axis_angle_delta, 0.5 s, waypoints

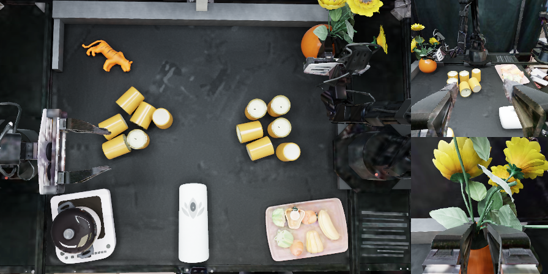R 312 -334 107, 99 -1 -17, -1 -100 -1, 7. L 4 181 296, 2 -100 0, -100 -2 4, 55. Camera -9 6 856, 7 -3 -100, 0 -100 3

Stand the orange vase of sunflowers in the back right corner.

right position: -0.2 -0.3 -1.9; rotation: -0.84 0.49 -0.23 2.0; gripper: 0.0
left position: 0.0 0.0 0.0; rotation: -0.27 -0.94 -0.20 0.1
